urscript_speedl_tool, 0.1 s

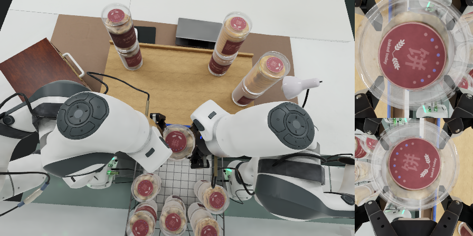R 59 550 67, -33 94 3, 6 -1 100, 86. L -17 555 72, 30 95 2, -6 3 -100, 85. Camera 970, 4 96 27, 100 -4 0

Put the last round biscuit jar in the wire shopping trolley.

speedl(in_tool([-0.056, -0.117, 0.010, 0.03, -0.06, -0.01]), a=5) # right
rq_move(33) # right
speedl(in_tool([0.039, 0.117, 0.046, -0.03, 0.00, -0.03]), a=5) # left
rq_move(36) # left
